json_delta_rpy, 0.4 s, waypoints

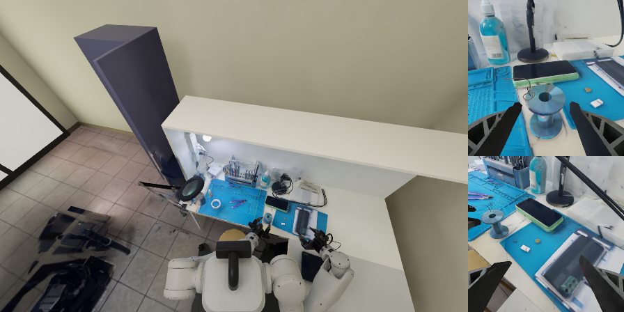R 254 -412 150, 76 27 -58, 35 -94 2, 82. L 344 -193 84, 75 -53 -39, -58 -81 0, 59. Camera -72 -26 1251, 64 3 -77, 0 -100 -3

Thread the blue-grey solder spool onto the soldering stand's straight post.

{"left": {"position": {"x": 26.5, "y": -20.7, "z": -23.1}, "rotation": {"roll": 0.4, "pitch": 0.0, "yaw": -0.1}, "grip": 0.88}}
